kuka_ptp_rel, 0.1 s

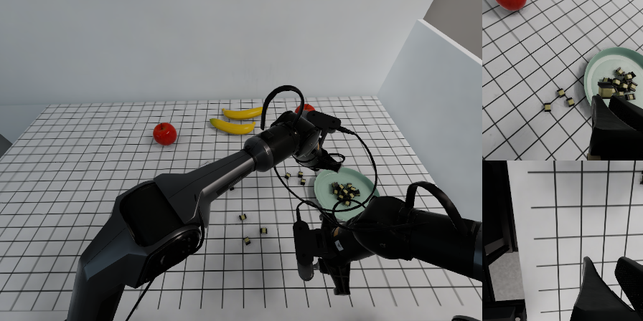R joints 46 77 -39 3 47 -44, 156 -117 81, 3 17 -99, 100 -3 3, 30. L joints -51 128 -117 3 49 -13, 385 -150 135, 40 -45 -80, -64 -76 10, 12. Camera 28 33 583, 63 2 -78, 0 -100 -3

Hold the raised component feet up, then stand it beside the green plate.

R: GRIP(30.2)
L: PTP_REL {A1 -0.25, A2 3.20, A3 -2.26, A4 0.04, A5 3.82, A6 0.07}
L: GRIP(0.0)
